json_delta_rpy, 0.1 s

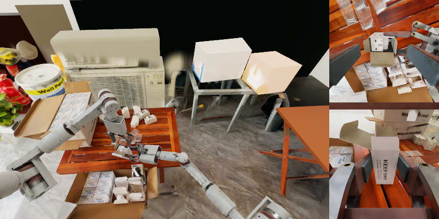R 551 199 71, 29 90 -33, 96 -28 8, 38. L 556 213 138, 0 0 -100, -29 -96 0, 78. Base. Camera 115 0 818, 71 0 -70, 0 -100 0

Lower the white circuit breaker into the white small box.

{"right": {"position": {"x": 0.4, "y": -0.6, "z": -1.2}, "rotation": {"roll": 0.2, "pitch": 1.0, "yaw": 0.0}, "grip": 0.45}, "left": {"grip": 1.00}}
